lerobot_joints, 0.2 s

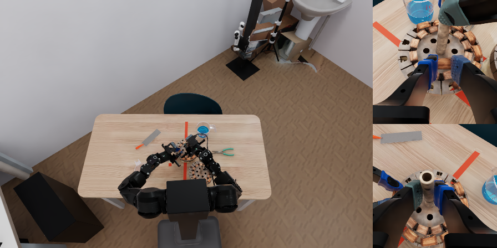R joints 23 22 -35 88 24 4 -28, 365 -13 174, 67 47 -58, 58 -82 1, 14. L joints -34 -35 59 73 -39 -22 2, 338 32 141, 49 -72 -49, -82 -57 2, 17. Camera -161 -8 1370, 48 -1 -88, -6 -100 -2
{"right_j1.pos": 23.1, "right_j2.pos": 22.2, "right_j3.pos": -34.6, "right_j4.pos": 87.6, "right_j5.pos": 24.0, "right_j6.pos": 3.7, "right_j7.pos": -28.5, "right_grip.pos": 15, "left_j1.pos": -34.3, "left_j2.pos": -35.4, "left_j3.pos": 59.3, "left_j4.pos": 72.6, "left_j5.pos": -39.4, "left_j6.pos": -22.2, "left_j7.pos": 2.1, "left_grip.pos": 18}

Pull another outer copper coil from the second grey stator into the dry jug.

{"right_j1.pos": 23.0, "right_j2.pos": 22.0, "right_j3.pos": -34.5, "right_j4.pos": 87.7, "right_j5.pos": 23.9, "right_j6.pos": 3.7, "right_j7.pos": -27.3, "right_grip.pos": 0, "left_j1.pos": -31.0, "left_j2.pos": -44.1, "left_j3.pos": 57.4, "left_j4.pos": 79.5, "left_j5.pos": -42.4, "left_j6.pos": -21.3, "left_j7.pos": 3.0, "left_grip.pos": 0}
